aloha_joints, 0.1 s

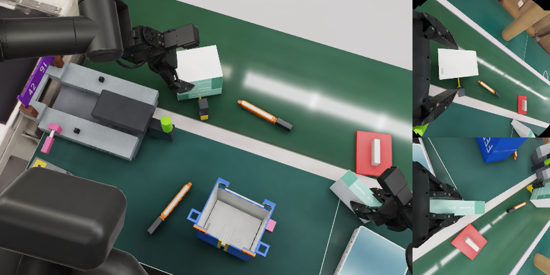R joints -39 -83 66 -73 -39 -3 56, 409 -507 71, 24 44 -87, 87 -49 -1, 36. L joints 87 153 76 -84 75 42 -7, 578 10 141, 34 -43 -84, -89 -43 -14, 108. Camera 51 -217 1200, 32 11 -94, 34 -94 0
[1.513, 2.673, 1.322, -1.469, 1.315, 0.741, -0.115, 1.00, -0.678, -1.451, 1.154, -1.270, -0.683, -0.046, 0.972, 0.33]

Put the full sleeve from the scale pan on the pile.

[1.510, 2.642, 1.312, -1.603, 1.271, 0.718, -0.027, 1.00, -0.709, -1.521, 1.126, -1.356, -0.699, 0.005, 0.997, 0.30]
